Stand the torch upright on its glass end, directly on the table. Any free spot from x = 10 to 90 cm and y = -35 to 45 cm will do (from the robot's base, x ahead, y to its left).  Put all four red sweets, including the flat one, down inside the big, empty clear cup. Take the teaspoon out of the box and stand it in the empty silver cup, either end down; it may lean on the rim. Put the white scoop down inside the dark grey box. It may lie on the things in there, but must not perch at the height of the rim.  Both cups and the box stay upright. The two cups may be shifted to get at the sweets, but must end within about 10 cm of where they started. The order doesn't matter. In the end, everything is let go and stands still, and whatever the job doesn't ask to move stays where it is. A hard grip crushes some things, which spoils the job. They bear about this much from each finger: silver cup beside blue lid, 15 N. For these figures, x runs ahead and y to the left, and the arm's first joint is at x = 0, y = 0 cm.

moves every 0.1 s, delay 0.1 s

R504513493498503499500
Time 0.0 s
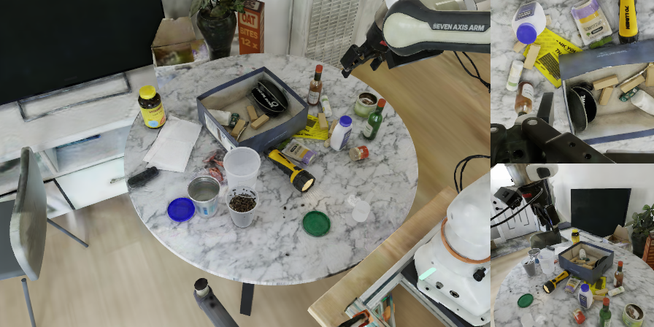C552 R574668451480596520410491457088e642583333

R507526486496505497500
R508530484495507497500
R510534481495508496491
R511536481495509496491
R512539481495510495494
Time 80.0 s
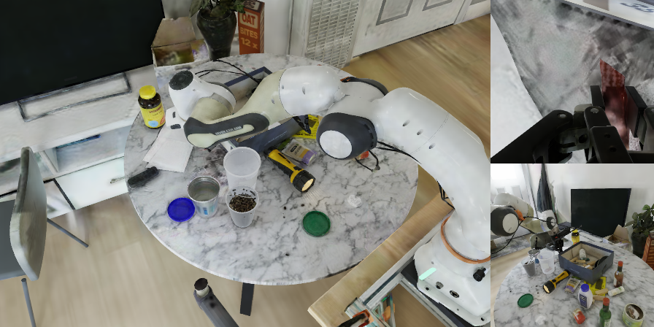C552 R470754463510598514577501437022e562649396

R533430468486496509490
R539435462487495509490
R547443456488495509490
R552449451488495509490
R554461451490496508490
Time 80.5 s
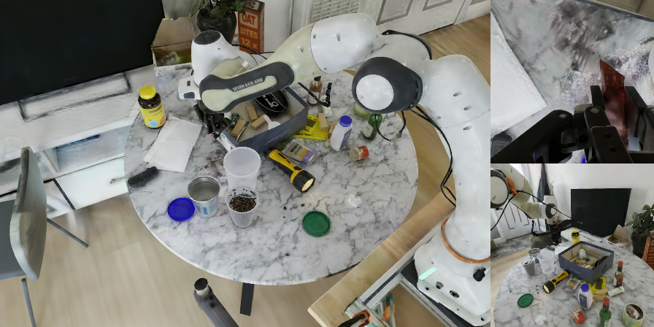C552 R478731454497600496577500436022e575622399

R551472456492496507490
R545481462494496506490
R535487470496496505490
R527493476497496505490
R520497481498496505490
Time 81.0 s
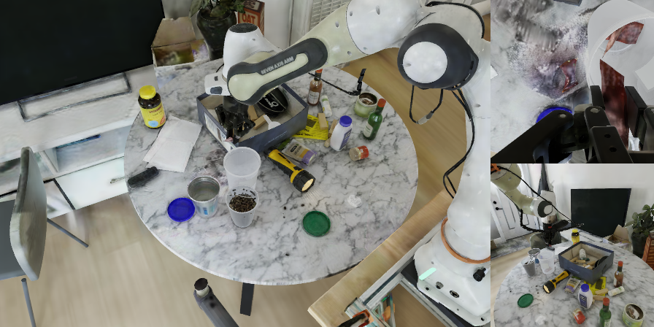C552 R493723441490598484577497436022e589604395

R515500485499496505490
R511500489500496504490
R508499491500496504490
R506497493500496504490
R506496493500496504490
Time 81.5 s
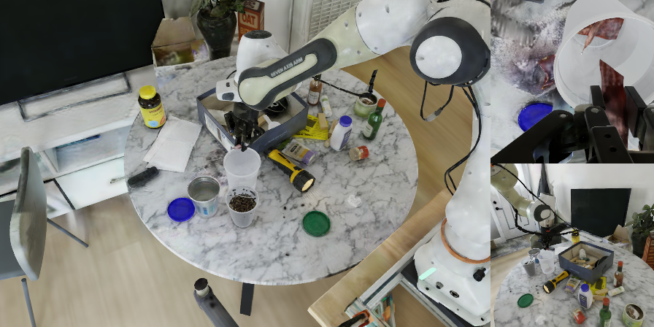C552 R498726436487597480577497437022e593601394

R506496494500496504490
R505495495500496504490
R502494497501496503490
R500492499502496503490
R498491499502496503490
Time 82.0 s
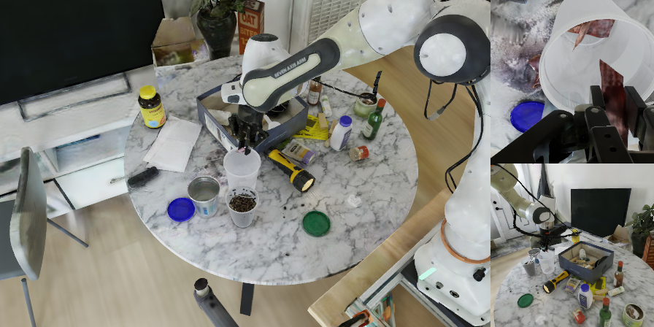C552 R500727434486596478577497437022e594600394

R498491499502496503490
R498492500502496503490
R498492500502496502490
R498492501502496502490
R498492501502496502490
R498492501502496502490
R498492501502496502490
R498492501502496502490
R498493501502497502490
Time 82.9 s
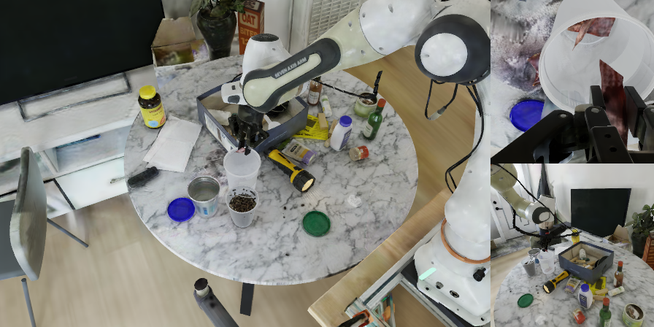C552 R500727434485596478578498438022e594600394

R499495500
R501498500
hold
hold
hold
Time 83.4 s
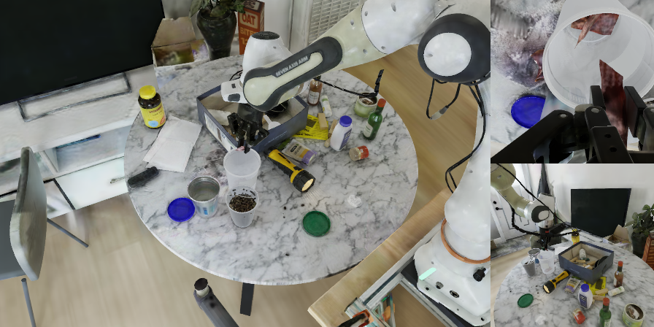C552 R500725434485597479579499439022e595599393

hold
hold
hold
R498514498
R496529496
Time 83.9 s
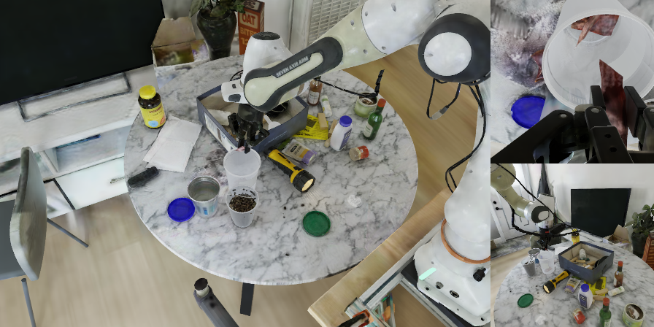C552 R500725434484597479579500439022e595599393

R496531495
R493541494
R490547494
R489550494
R489550495
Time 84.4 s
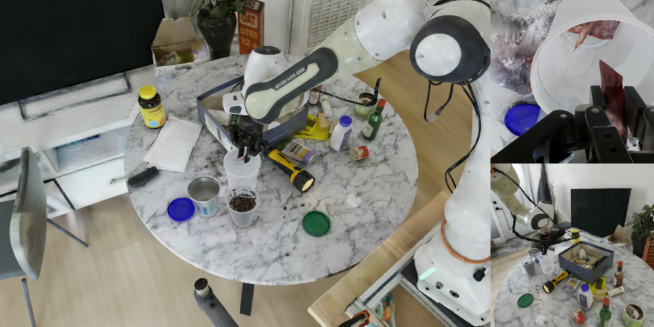C552 R500735431483596479579500439022e593603396

R490548497
R491534500
R492522504
R492512507
R492508508
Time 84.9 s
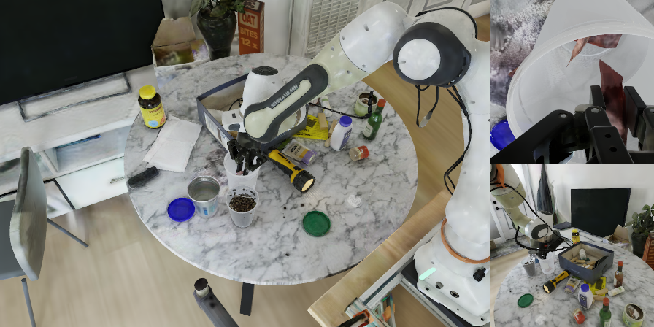C552 R499747428483596478580500440021e589608400

R493507508501500498514
R494508505501501498510
R496508503500501498510
R497507502
R497507502
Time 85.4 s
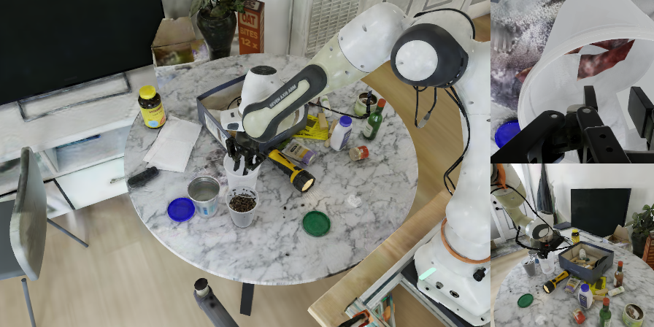C552 R498747429483596479580501440031e588609400

R497507502
R497507502
R497507502
R497506502
R497506502
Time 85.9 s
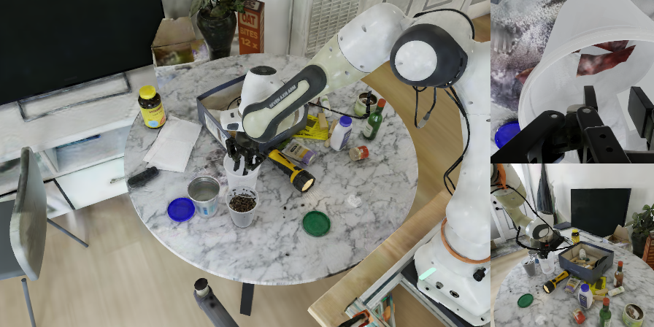C552 R497748430483596479580501440031e588609400

R498504501
R501493503
R503483504
R505471505501505497509
R508462505503510495509
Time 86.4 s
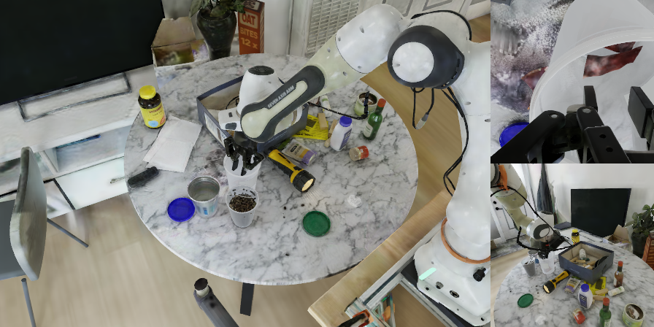C552 R496747431483596480579501439033e587610400

R510457503505517493510
R512457500506521491500
R516459496507524489506
R520461495507525489500
R524463496506525488507
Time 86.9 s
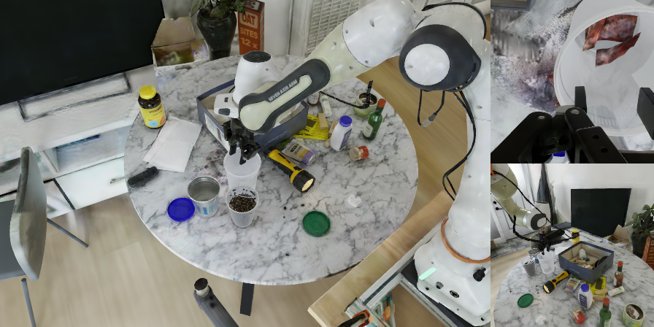C552 R495734434486598489563501423046e588603392

R528465498506526488500
R532469501505526488506
R535473503504526488500
R539480504503526488506
R541486505503526487500
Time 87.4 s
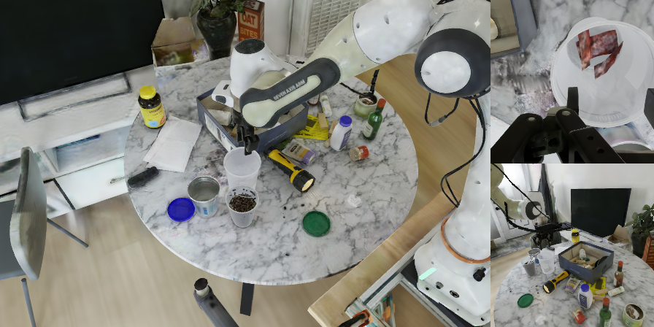C552 R501723436497600499536500407055e590596384

R542493505502526487507
R542499505502526487500
R540504505501526487507
R538507505500526487500
R535510505499526487500
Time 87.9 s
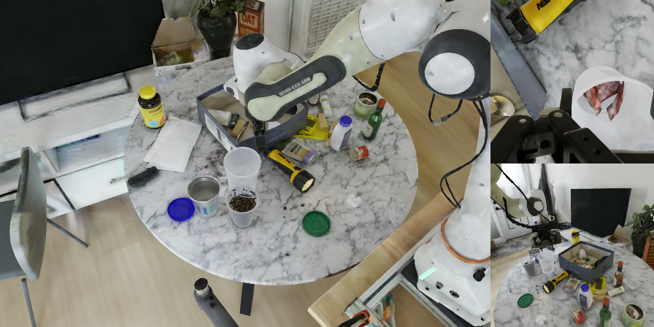C552 R514722439512599500503499400065e591595382

R532514506499526487500
R529518507498526487500
R527521508497526488500
R524523507496526488500
R522523506494526488500
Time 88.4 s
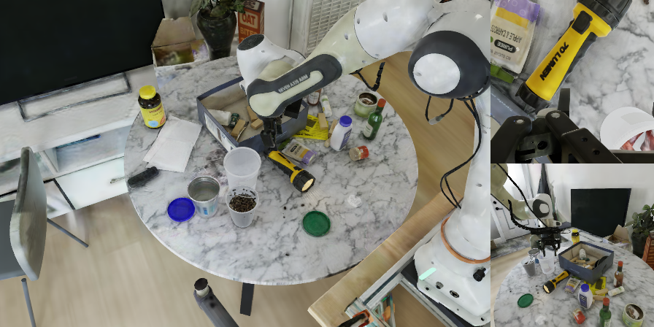C552 R527727443525597493471501404066e589598385

R520524504493527489500
R517525504492527490500
R511519502494520493500
R509517501493518494500
R507515499493517494500
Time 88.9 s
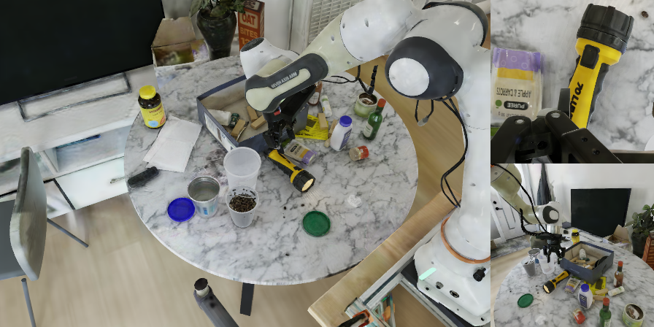C552 R535736445532593480445501417066e584605391

R506514499493516495500
R505512499494513496500
R504511499494512497500
R503509497494511497500
R502509497494511497500
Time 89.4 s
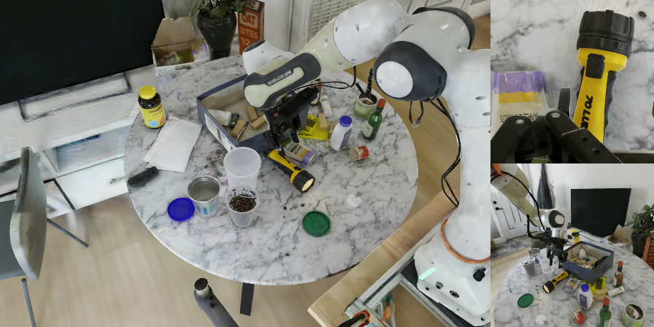C552 R537740446533590471433501426066e582610395

R501509497495511497500
R501509497495510497500
R501507497495509498500
R501504496495507499500
R500502496496505499500
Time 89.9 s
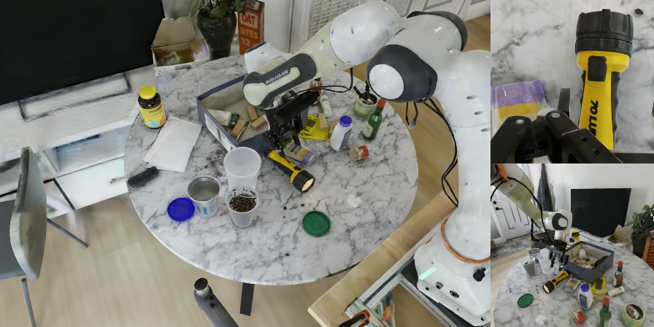C552 R538744447533588466426502433066e581613398

R500500496496504500500
R499499495496503500500
R500499495496503500500
R500499495496503500500
R500499495496503500500
R500499495496503500500
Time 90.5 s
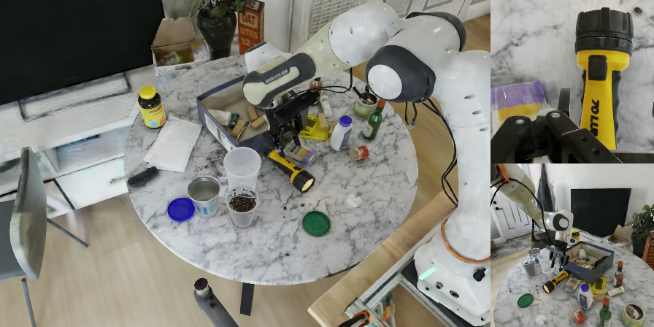C552 R538744447533588465425502434066e581614399

R500500496497502500500
R500500496
R499500496
R499499496
R499499496
R501513495498503500500
R502526494498504500500
R502538494498504500500
R501544496499504501500
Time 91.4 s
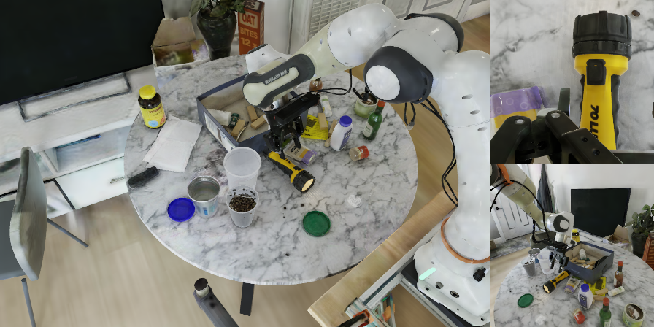C552 R539747446533587463424501435066e580616400

R500542498499504501500
R499533499499504501500
R497526500499503501500
R495520501500503502500
R494517502500502502500
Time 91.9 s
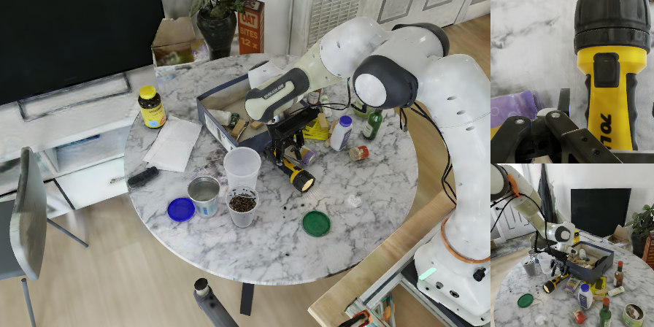C552 R540760445533586461422501437066e578623403

R495515501
R495514500
R495513500
R495513500
R495513500
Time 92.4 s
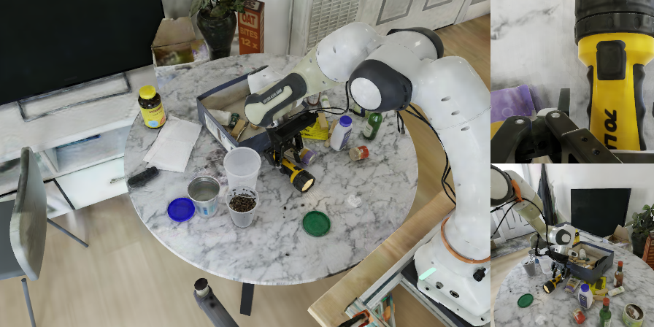C552 R540764445533586462422501437066e577626404

R495510500
R496507499499502502500
R496505499499502502500
R496503499499502502500
R496503499
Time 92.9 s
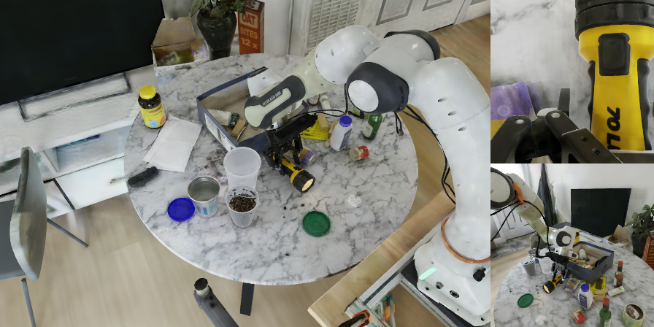C552 R540767446533586461422501437066e576628405

R496503498
R496503498
R496503498
R496503498
R497503498
R497503498
R497502498
R497502498
R497502498
R497502498
R497502499500501502460
R497501499500501501460
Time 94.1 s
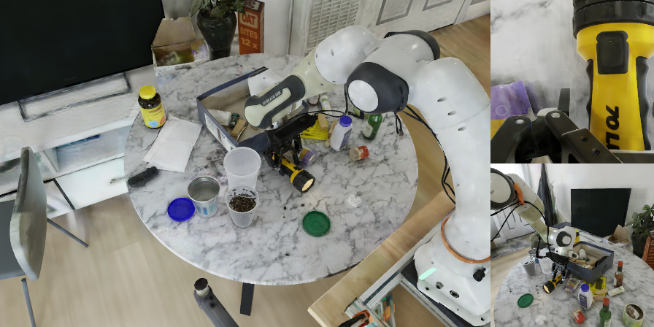C552 R539767446532586461422501438064e576628405

R499501499500501501460
R499500499500501500460
R500500499500501500460
R500500499500501500460
R500500499500501500460
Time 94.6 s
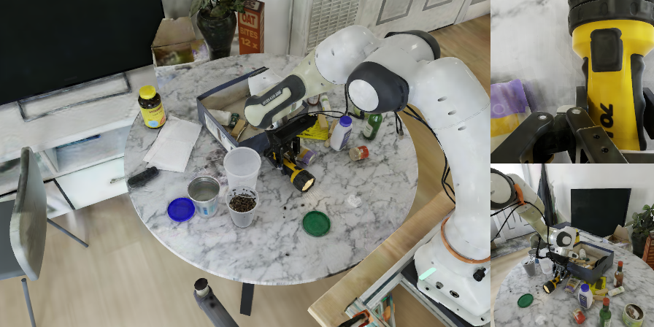C552 R539767446531587461421500438043e576628405

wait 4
R500487499500499501490
R500474498501498501490
R500463496505493505490
R502453494509487508490
R506449491511481510490
R512448486512477511490
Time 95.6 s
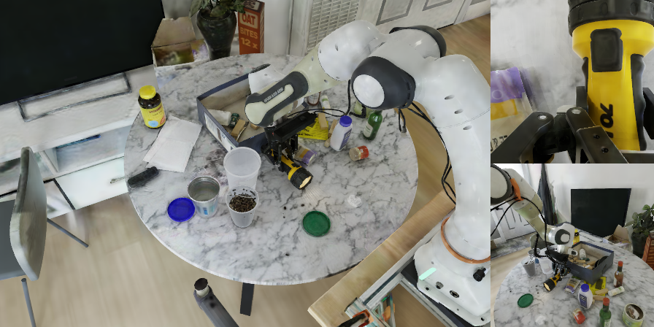C552 R536763447527590466423499436043e578622403

R515453483512476512490
R517458482512475512490
R517463482511475513490
R517466483511475514490
R516468484510475514490
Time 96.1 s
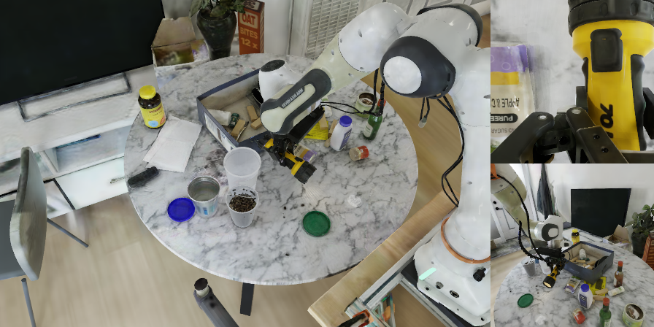C552 R536752445517598486441498419043e585606394

R515469485510475515490
R514471486509475515490
R514472487508475516490
R513474487507475517490
R512475487507475517490
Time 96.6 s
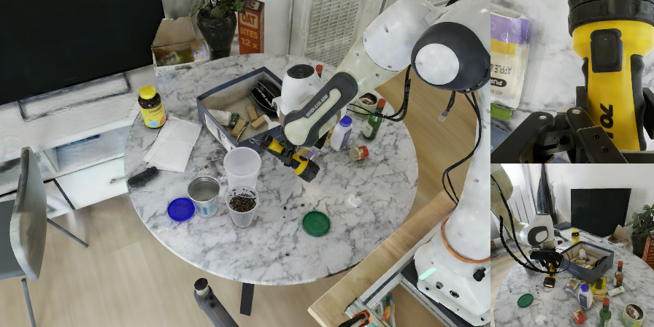C552 R537747441498600499464498407043e594596388

R511476488506476517490
R510477489506476517490
R510479490506476517490
R510481492506475517490
R511484494506475517490
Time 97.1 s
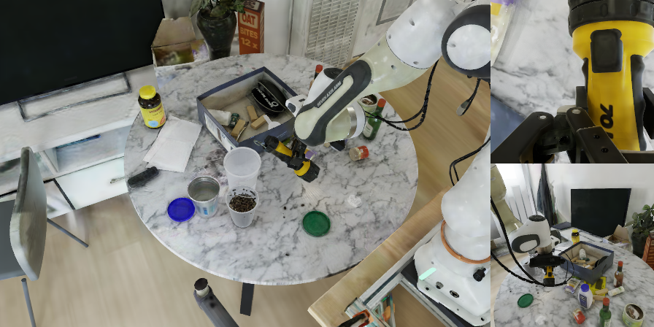C552 R537743437474597498489495401043e606593390

R510487495505476517490
R507491495504476517490
R504495494502476518490
R501498493500476518490
R498499490498476519490
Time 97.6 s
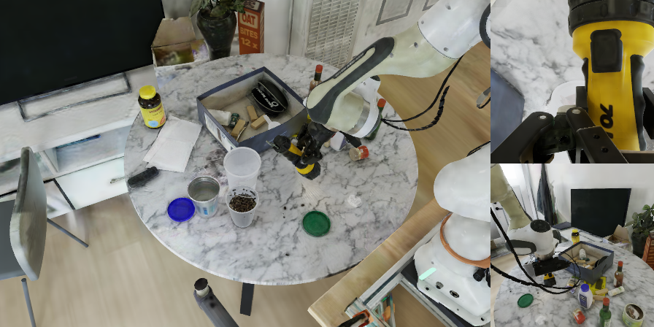C552 R540739434455589491515497401043e623593396

R497499489497476520490
R494498490496476520490
R493497491495475520490
R493497492494475520490
R494500492494476520490
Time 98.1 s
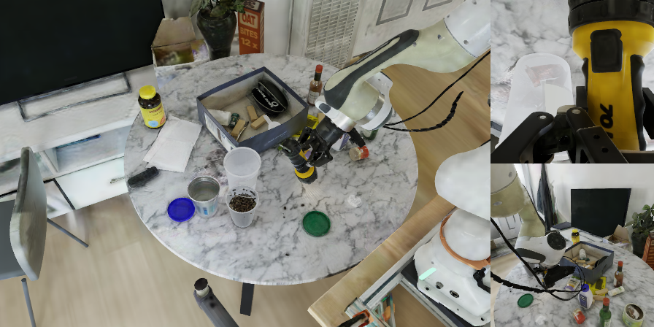C552 R541739431442576472540497408043e639601406

R496502492493476519490
R498504491491476519490
R498505490490476518490
R498506491490477517490
R497507491491478516490
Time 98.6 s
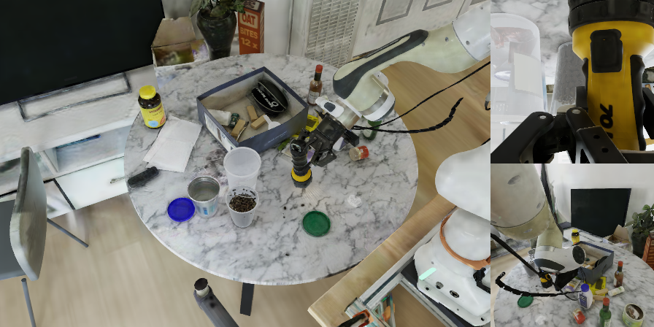C552 R542739428438559449561497421043e647613414

R496506492494483512490
R496504493497488508490
R498502494499491505490
R501500493500492503490
R503499493501492502490
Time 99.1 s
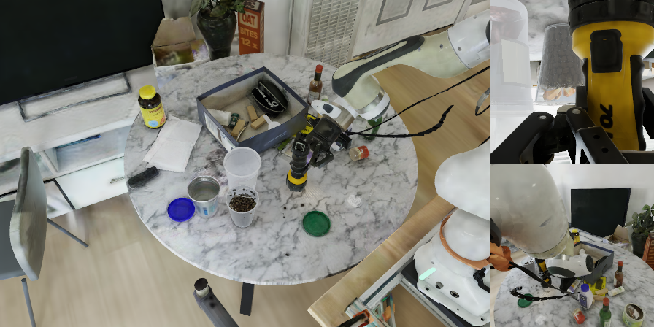C552 R540741427438548438570498428043e649623420

R504500493501493501490
R504500493501493501490
R504500492501493501490
R504500492501493501490
R504500492501493501490
R504500492501493501490
R504500492501493501490
R504501494501494501490
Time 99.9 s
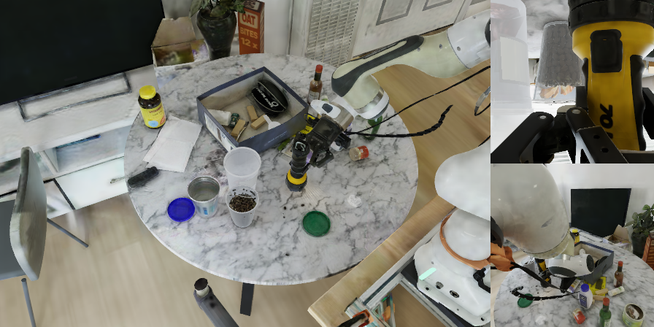C552 R540741427438547437571499430043e649623421

R503501496501496500490
R503500499
R503499499
R504499500
R504499499
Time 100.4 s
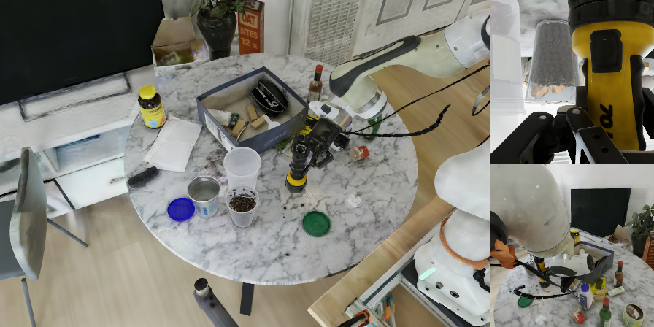C552 R540741426440547435573499432043e647623421

R504499499
R503499499
R503499499
R503499499
R503499499
R503506499
R503512499
R503516499
R501513500
R498513501
R497512501
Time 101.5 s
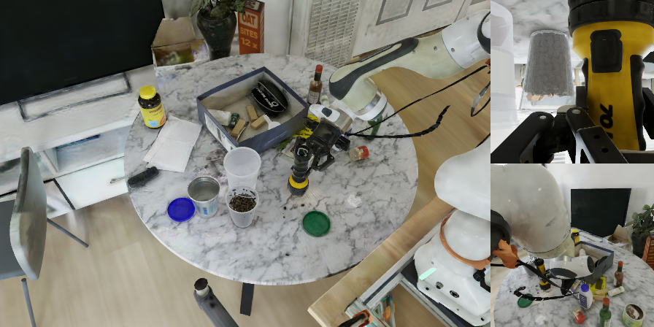C552 R542744425442548434575499433043e646624422

R496513501
R496512501
R495512501
R495513501
R495513501
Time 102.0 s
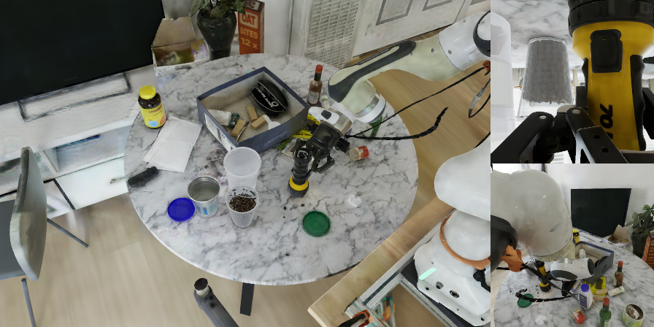C552 R542747425442548434575499434043e645626423

R495511502
R495509502
R495507502
R495506501
R495505501
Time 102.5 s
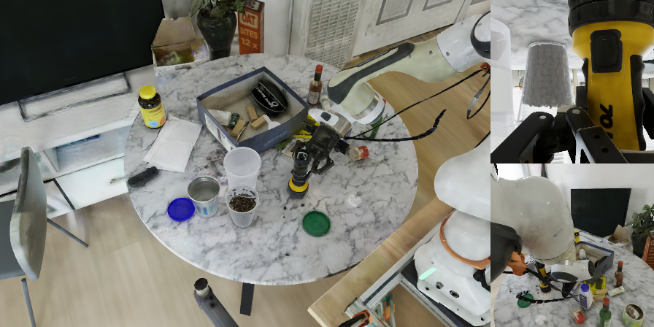C552 R542749425442548434575499434043e645628424

R496504500
R496504500
R496504500
R496504500
R496504500
R496504500
R496504500
R497504500
R498504500
R499504500
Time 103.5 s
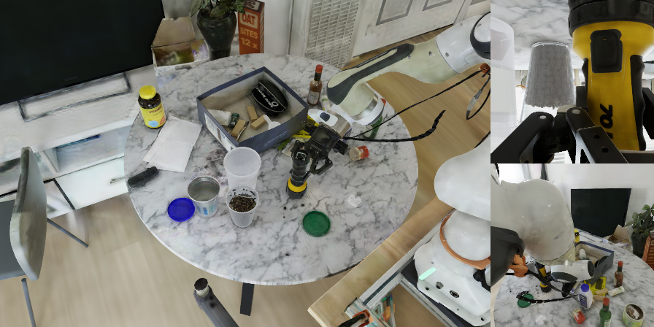C552 R541749426442547434575499433043e645628424

R500504500
R501504500
R501504500
R501504500
R501504500
R501504500
R501504500
R501504500
R501504500501500500535
R501504500501500500535
R501504500501500500535
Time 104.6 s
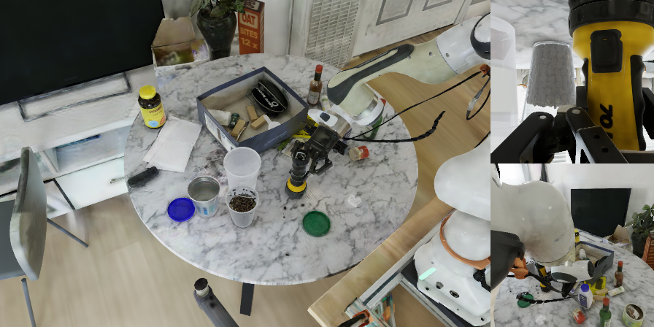C552 R541750426441547435574500433048e646629424

R502501498500499500526
R504498498500499500516
R505496500500499499506
R505496501
R505495500
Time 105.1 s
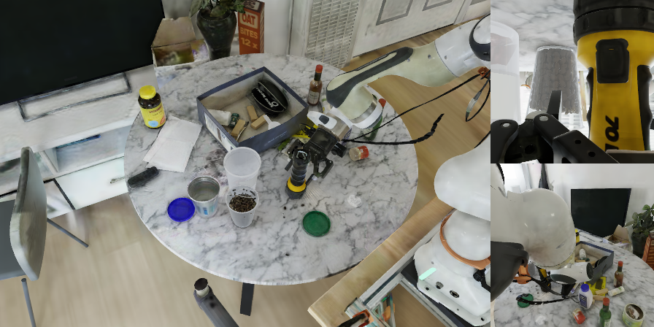C552 R540751426440547435573501432078e646630425

R505495500
R505495500
R505495500
R505495500
R505495500
R509483504
R512472508
R519459516501502498500
R524450523502506496500
R531447529503514494491
R536448532504519491491
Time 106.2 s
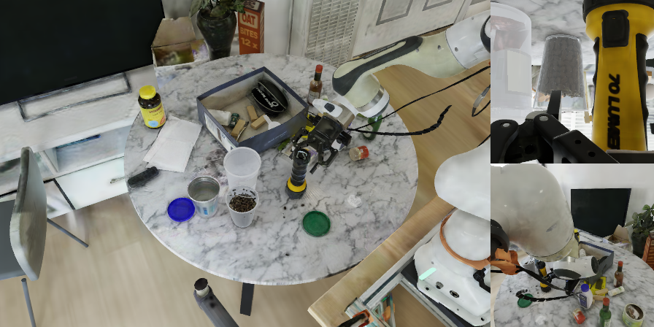C552 R543742433438550439572503430077e649623420

R531456529504523489488
R524466526504525487495
R506479519504525485491
R493488513503525484495
R483494510502525483491
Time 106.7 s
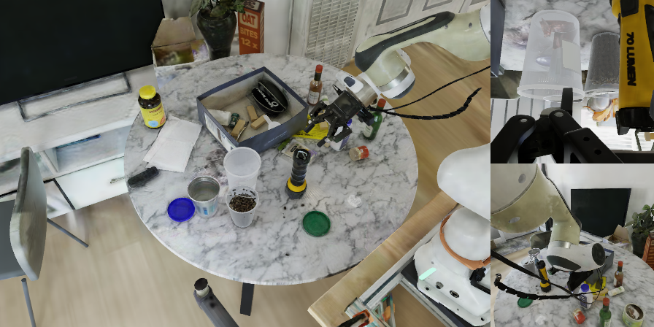C552 R551727447429559461550502413060e652606407

R480496510502525484495
R479497512502526484491
R479497514501526484495
R479497515501526484492
R479496516502526485495
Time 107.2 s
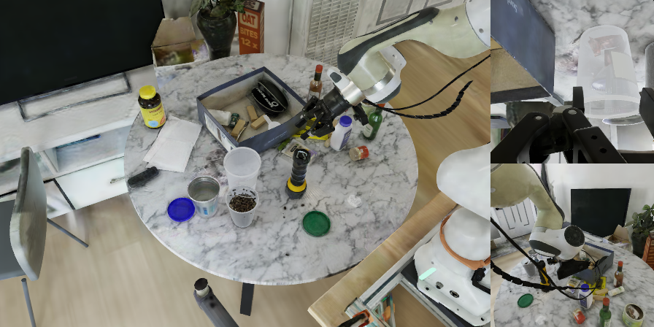C552 R542726453432572485521500402048e642598402

R479495516502527485490
R479494515502527485495
R478495511501527485493
R476494510500528486500
R472491503499528487500
